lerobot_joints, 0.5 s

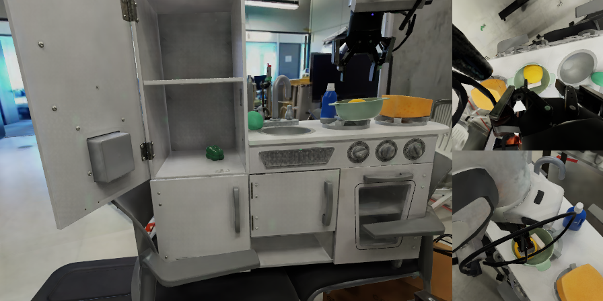R joints -20 39 14 -71 -11 114 21, 749 -139 224, 11 -2 -99, 44 90 3, 68. Camera 211 407 215, 92 -30 -24, -32 -95 -5
{"j1.pos": -20.0, "j2.pos": 38.8, "j3.pos": 14.1, "j4.pos": -71.1, "j5.pos": -11.1, "j6.pos": 113.6, "j7.pos": 21.3, "grip.pos": 78}

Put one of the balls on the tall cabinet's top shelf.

{"j1.pos": -19.2, "j2.pos": 40.1, "j3.pos": 13.3, "j4.pos": -69.0, "j5.pos": -13.4, "j6.pos": 112.4, "j7.pos": 22.6, "grip.pos": 78}
